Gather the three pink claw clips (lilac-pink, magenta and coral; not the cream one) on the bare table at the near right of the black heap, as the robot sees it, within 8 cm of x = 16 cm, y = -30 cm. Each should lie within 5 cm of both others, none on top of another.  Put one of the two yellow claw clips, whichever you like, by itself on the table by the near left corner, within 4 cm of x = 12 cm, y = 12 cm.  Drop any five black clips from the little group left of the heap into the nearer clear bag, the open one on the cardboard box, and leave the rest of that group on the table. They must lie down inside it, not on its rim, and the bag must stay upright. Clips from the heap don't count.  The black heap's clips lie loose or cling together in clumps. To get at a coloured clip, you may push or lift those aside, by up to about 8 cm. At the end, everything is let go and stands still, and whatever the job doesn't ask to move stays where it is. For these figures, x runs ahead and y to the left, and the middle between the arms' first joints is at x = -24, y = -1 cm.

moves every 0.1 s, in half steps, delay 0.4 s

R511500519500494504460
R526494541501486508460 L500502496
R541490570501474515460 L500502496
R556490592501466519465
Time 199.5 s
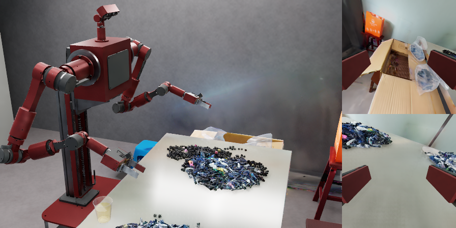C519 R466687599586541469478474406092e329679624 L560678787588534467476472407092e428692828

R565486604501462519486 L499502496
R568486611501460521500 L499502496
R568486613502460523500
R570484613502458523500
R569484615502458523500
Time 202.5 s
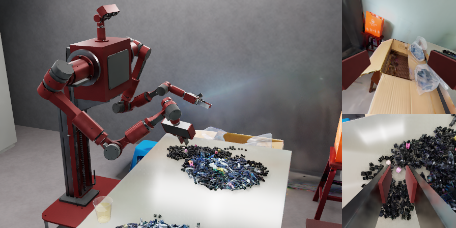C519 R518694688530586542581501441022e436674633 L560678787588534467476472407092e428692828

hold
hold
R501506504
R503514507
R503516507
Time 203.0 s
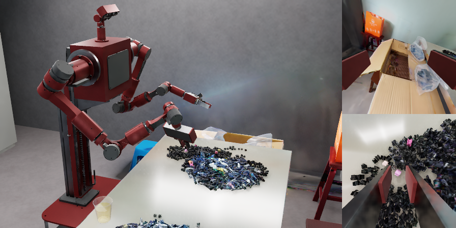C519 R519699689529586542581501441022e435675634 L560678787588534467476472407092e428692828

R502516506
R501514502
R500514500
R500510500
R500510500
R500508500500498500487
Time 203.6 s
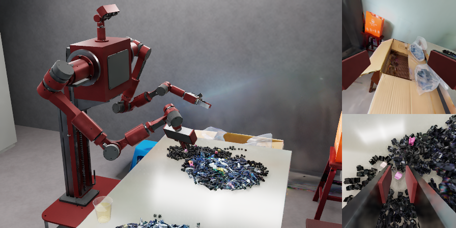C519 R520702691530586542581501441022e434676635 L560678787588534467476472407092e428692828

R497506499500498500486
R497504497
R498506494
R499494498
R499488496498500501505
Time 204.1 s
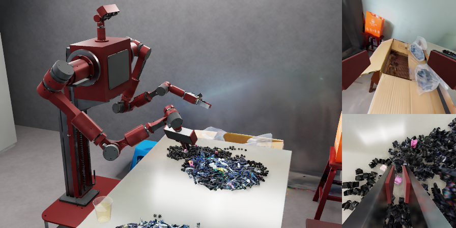C519 R520703693530585543581501442012e433676635 L560678787588534467476472407092e428692828

R499486498
R500482500
R500490500
R500490500
R500484500
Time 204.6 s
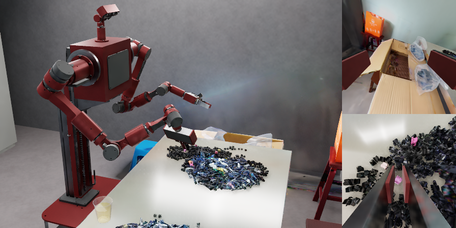C519 R519702692529586542581501442012e434676635 L560678787588534467476472407092e428692828

R502488499
hold
hold
hold
hold
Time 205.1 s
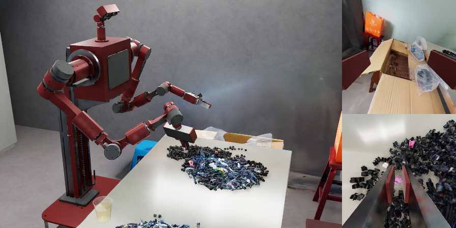C519 R519699691529586542581501442012e435675635 L560678787588534467476472407092e428692828

R499482498
R498462501
R485446476500516500500
R468438450499530503500
R448462423497536503500
R436482402497542503500
R430496394497544503500
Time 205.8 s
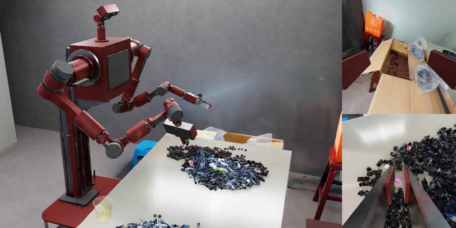C519 R519693690530586541580501439012e436674634 L560678787588534467476472407092e428692828

R428502394497542503500
R428504394498542505500
R429502396498542505500
R429502396498542505500
R428502394498544505500
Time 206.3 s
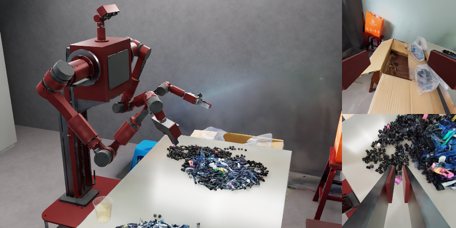C519 R503685667540588526551502414011e427679628 L560678787588534467476472407092e428692828

R432520399497542503500
R437540406497540503500
R457564443499522503500
R480582475
R490566491
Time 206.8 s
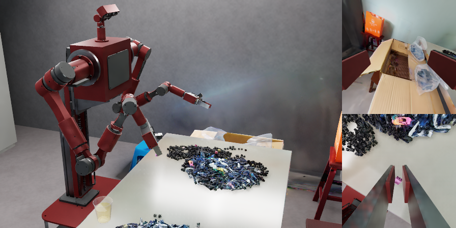C519 R484686639543590507512501401011e412685619 L560678787588534467476472407092e428692828

R495544498
R500522500498500501514
R500508500499500503511
hold
hold
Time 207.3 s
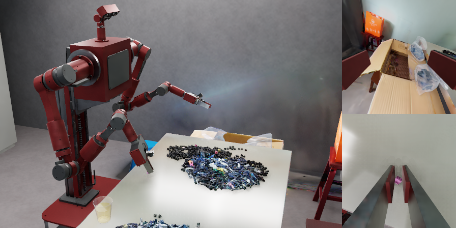C519 R476701628542591500498501400011e391690616 L560678787588534467476472407092e428692828

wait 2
R500480500
R500462500
R512440515
R524422529501498497500
R548438559501492497500
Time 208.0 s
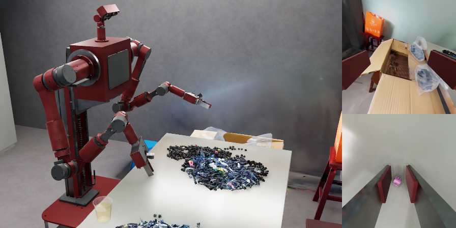C519 R476703627541591499498500400023e392690617 L560678787588534467476472407092e428692828

R566462584500490500500
R571480593500488500500
R571494593500488500500
R572498595500488500500
R572498595500488500500
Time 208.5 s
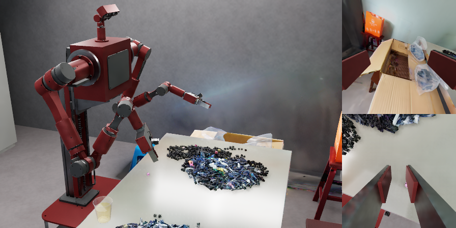C519 R483688637542591501502500400023e410686621 L560678787588534467476472407092e428692828

R572498595500490500500
R572496595502490499500
R570498595502488499500
R570498595499488498500
R572498595499490498500
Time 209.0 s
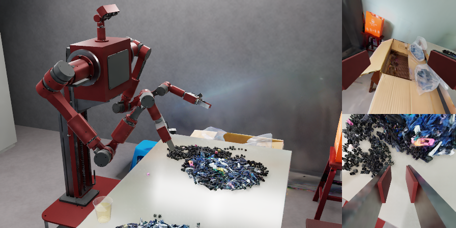C519 R503687662541591505513500401023e427679636 L560678787588534467476472407092e428692828

R572500595500490500500
R562516579500494500500
R554532565
R533538537
R515536511
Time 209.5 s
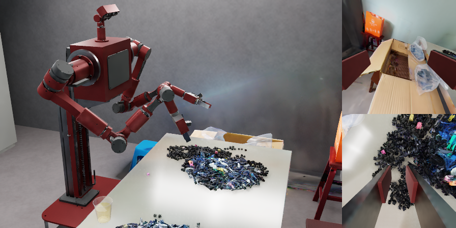C519 R523687687541591510523500403023e439671650 L560678787588534467476472407092e428692828

R505522502
R501506502
hold
hold
R504506500
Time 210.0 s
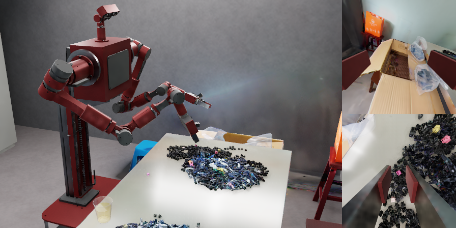C519 R533695699541591511524501403023e443666658 L560678787588534467476472407092e428692828

R509512501
R507516502
R504516500
R503514501
R500514500
R500510500
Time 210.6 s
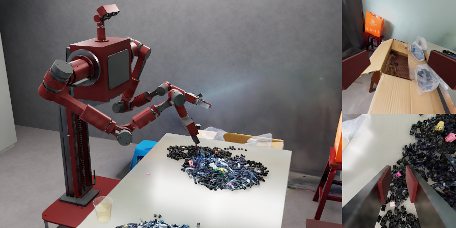C519 R534697699541591511524501403023e442667658 L560678787588534467476472407092e428692828

R500508500
R500506500500500500484
R500502500500500500484
hold
hold
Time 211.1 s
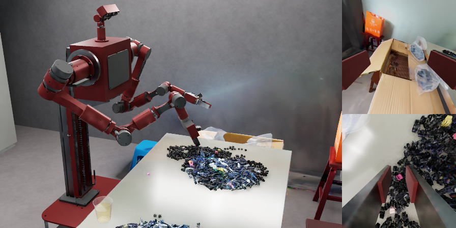C519 R534700700541591511524501403023e442667658 L560678787588534467476472407092e428692828

R500492500
R500484500
R500482500
R500482500
R500482500
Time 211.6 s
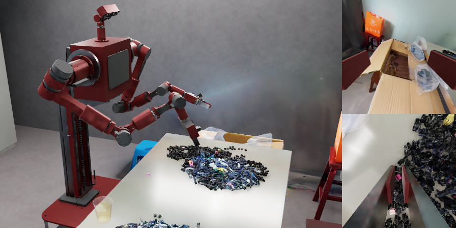C519 R534701700541591511524501403011e442667658 L560678787588534467476472407092e428692828

R500482500
R500490500
hold
hold
hold
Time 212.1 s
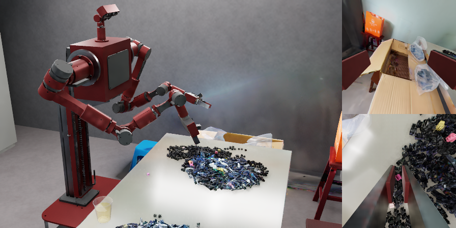C519 R534697699540591510524500403011e443666658 L560678787588534467476472407092e428692828

hold
R499480498
R499462496
R480456469500502500490
R461456442500506500490
R444476414500510500504
R435492401500510500500
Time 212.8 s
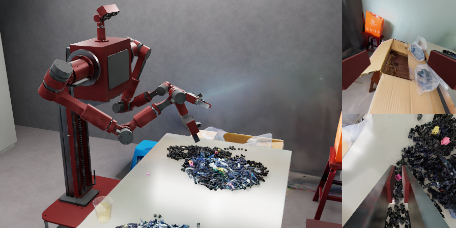C519 R534694698540591510524500403011e443666657 L560678787588534467476472407092e428692828

R431500396500510500490
R431502396500512500490
R430502394498512501504
R429504396499510503500
R429502396500510500490
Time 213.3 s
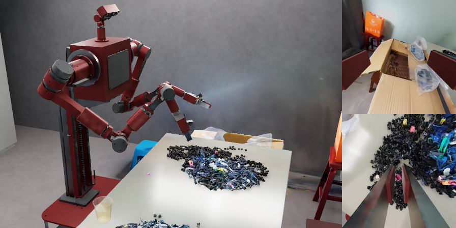C519 R521685679541591508517500402011e439671648 L560678787588534467476472407092e428692828

R430502394500512500490
R431504396500512500504
R429502396500510500500
R433522401500510500490
R437542406500508500490
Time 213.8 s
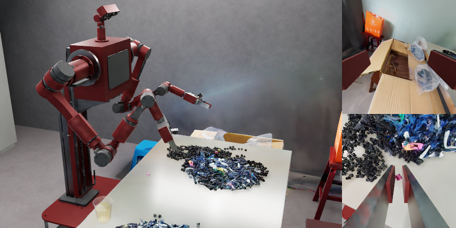C519 R502685651542591503507500400011e426680633 L560678787588534467476472407092e428692828

R459564443501504502504
R482580475
R491564493498500501490
R495542498
R499522498500500500514
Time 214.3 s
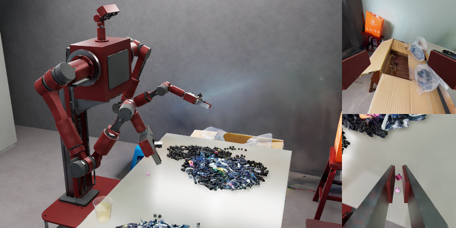C519 R485691626542591500499500400011e408686619 L560678787588534467476472407092e428692828

R500508500500500500514
hold
hold
hold
hold
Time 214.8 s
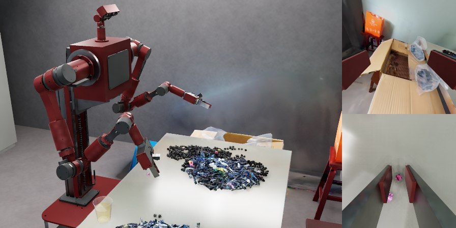C519 R483703624542591499499500400023e395690619 L560678787588534467476472407092e428692828

R500482500
R500462500
R515438511
R533422524
R563440547502498499500
R586462564502496499500
R593480572500496500500
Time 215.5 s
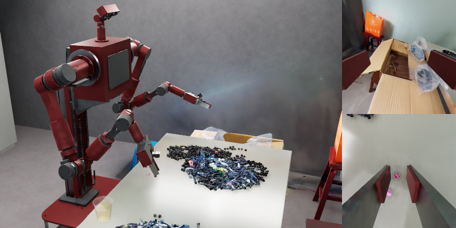C519 R483698624541591499499499400025e400688619 L560678787588534467476472407092e428692828

R596494573500496500500
R594498574500496500500
R594498574500496500500
R594498574500494500500
R594496574
